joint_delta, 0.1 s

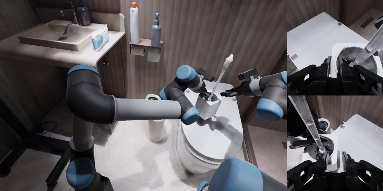R joints -202 -106 111 -116 -51 -60, 512 -248 697, 49 48 -73, 70 -71 0, 30. L joints -236 -74 94 -153 -81 -7, 549 -153 643, 51 -48 -72, -71 -71 -3, 14. Camera -196 -1 1234, 71 21 -67, 28 -96 0

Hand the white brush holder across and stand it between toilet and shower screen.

R539533518411480562500 L500500500500500500486
